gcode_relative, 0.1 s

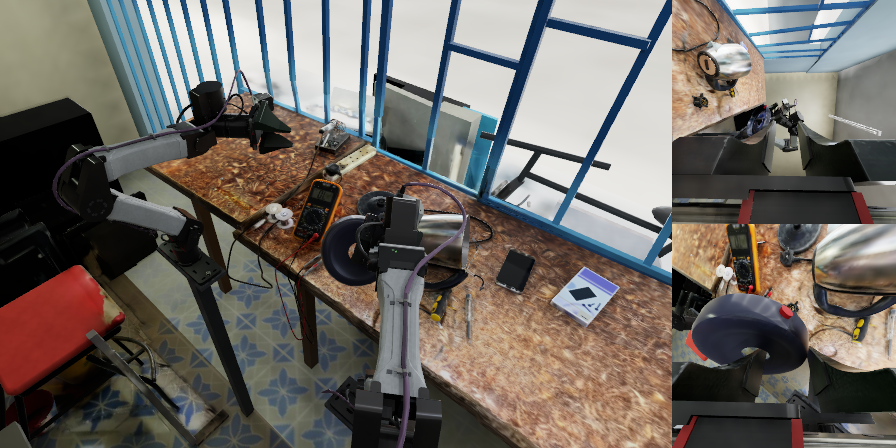R 199 -147 204, 55 54 -63, 49 -82 -28, 64. L 254 167 344, 62 -78 0, -3 -2 100, 34. Camera -278 -458 853, 54 48 -70, 67 -75 0

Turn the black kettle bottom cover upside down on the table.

T1 G91 G1 X-5.3 Y-10.0 Z-3.9 A-1.7 B4.1 C-4.1 S23.6
T2 G91 G1 X0.0 Y0.0 Z0.0 A0.0 B0.0 C0.0 S35.3
